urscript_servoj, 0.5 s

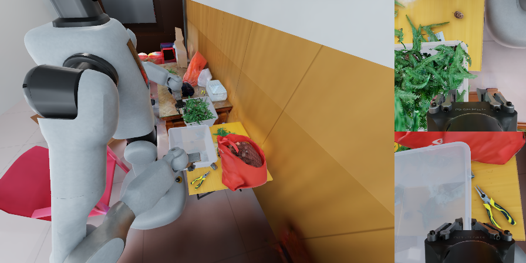R joints -81 50 -13 113 80 -25 42, 253 -88 117, 32 31 -89, -5 -94 -35, 11. L joints 101 -33 -27 -107 33 19 57, 249 404 129, 12 -1 -99, -99 -2 -12, 40. Camera 180 -494 880, 14 66 -74, 98 -21 0
servoj([-1.4061, 0.8683, -0.2313, 1.9668, 1.3958, -0.4448, 0.7351]) # right
rq_move(227) # right
servoj([1.7654, -0.5739, -0.4785, -1.8754, 0.5750, 0.3392, 1.0028]) # left
rq_move(154) # left

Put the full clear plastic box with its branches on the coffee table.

rq_move(255) # right
servoj([1.7229, -0.6219, -0.4168, -1.7811, 0.6074, 0.2978, 0.9607]) # left
